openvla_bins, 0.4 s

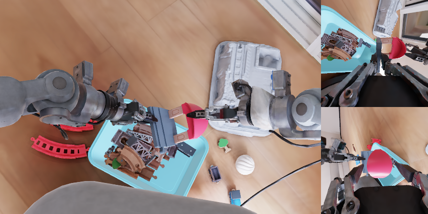R 97 24 944, -77 6 63, 64 7 77, 91. L -19 35 950, 65 21 73, 75 -31 -58, 11. Camera 1203, 0 -25 -97

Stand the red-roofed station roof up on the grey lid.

124 129 132 128 129 129 128 128 128 128 128 128 128 0
